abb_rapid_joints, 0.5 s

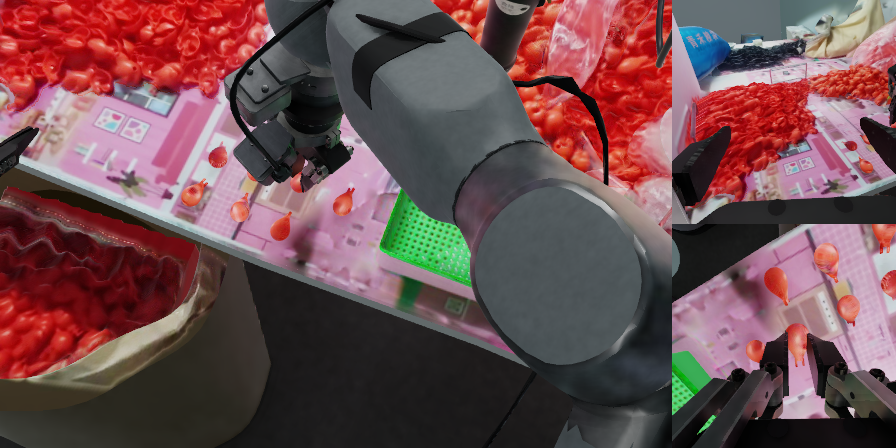R joints -133 -88 82 67 34 15 -66, 507 60 46, -6 7 -100, 42 91 3, 17. L joints 98 -64 -70 -135 -40 32 25, 420 320 179, 93 -27 -26, -27 -96 3, 100. Camera 155 -135 959, 33 15 -93, 41 -91 0
T_ROB_R: MoveAbsJ [-133.2,-88.2,82.2,66.6,34.5,14.8,-66.1], vmax, fine, tool0;
T_ROB_R: g_MoveTo 17.3;
T_ROB_L: MoveAbsJ [98.1,-64.0,-70.0,-134.8,-39.6,32.5,25.2], vmax, fine, tool0;
T_ROB_L: g_MoveTo 100.4;

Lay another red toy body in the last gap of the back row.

T_ROB_R: MoveAbsJ [-140.0,-88.7,87.5,59.8,24.7,34.4,-68.8], vmax, fine, tool0;
T_ROB_R: g_MoveTo 11.1;
